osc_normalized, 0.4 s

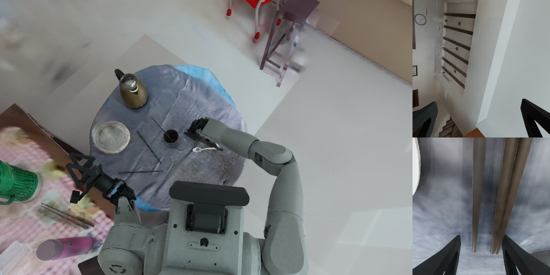R 595 124 14, 14 32 -94, -92 39 0, 45. L 232 436 619, 37 66 66, -52 -44 73, 89. Camera 70 9 1403, 34 2 -94, 10 -100 2

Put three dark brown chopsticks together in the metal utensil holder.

[-0.005, 0.000, 0.000, -0.002, 0.000, 0.002, 1.00, 0.000, 0.000, 0.000, 0.000, 0.000, 0.000, -0.98]
